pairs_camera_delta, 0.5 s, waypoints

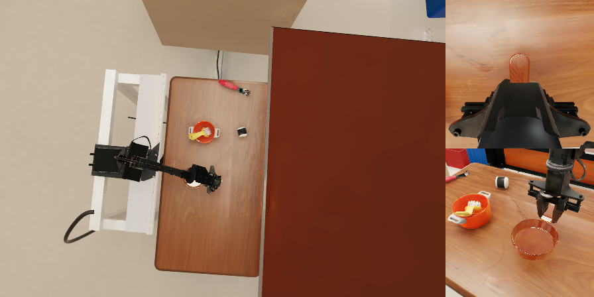R -46 115 1234, -3 8 100, -14 99 -8, 22. Camera 1300, 0 -8 -100

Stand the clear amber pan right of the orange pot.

position x=-15 y=+3 z=-3 rotation rx=-0.7 ry=+2.3 rz=+20.8 grip=-22
